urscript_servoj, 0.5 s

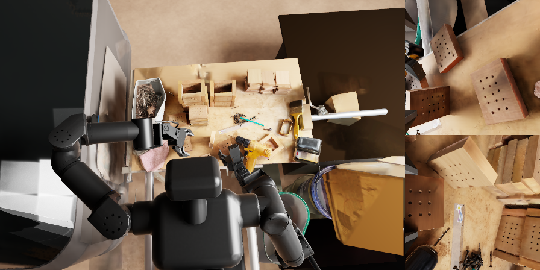R joints 40 -23 9 -147 -16 50 -10, 296 -158 40, 74 22 -63, 30 -95 3, 65. L joints -100 45 -116 -127 -119 -32 25, 307 22 130, -14 -55 -82, 97 -25 0, 88. Camera 1 -27 1258, 30 -1 -95, -6 -100 -1
servoj([0.7053, -0.4047, 0.1610, -2.5677, -0.2871, 0.8670, -0.1828]) # right
rq_move(98) # right
servoj([-1.7509, 0.7781, -2.0259, -2.2210, -2.0848, -0.5571, 0.4449]) # left
rq_move(45) # left

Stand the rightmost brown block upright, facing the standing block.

servoj([0.8239, -0.9288, 0.1691, -2.5465, 0.1014, 0.4283, -0.1211]) # right
rq_move(196) # right
rq_move(44) # left
